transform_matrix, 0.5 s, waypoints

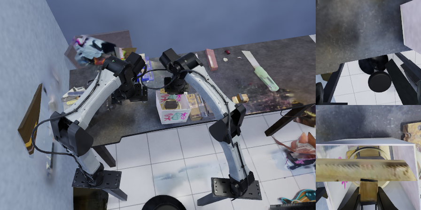R 363 -13 196, 20 9 -98, 12 -99 -7, 17. L 288 164 220, 11 -6 -99, 11 -99 7, 98. Camera -142 26 927, 51 3 -86, 7 -100 0
right matrix: 0.972 0.125 0.200 0.363 0.109 -0.990 0.091 -0.013 0.209 -0.067 -0.976 0.196; gripper: 0.017
left matrix: 0.987 0.114 0.111 0.288 0.120 -0.991 -0.056 0.164 0.104 0.068 -0.992 0.220; gripper: 0.098

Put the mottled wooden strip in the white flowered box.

right matrix: 0.978 0.146 0.152 0.370 0.137 -0.988 0.063 -0.014 0.159 -0.041 -0.986 0.168; gripper: 0.000
left matrix: 0.988 0.115 0.104 0.288 0.121 -0.991 -0.057 0.164 0.096 0.069 -0.993 0.219
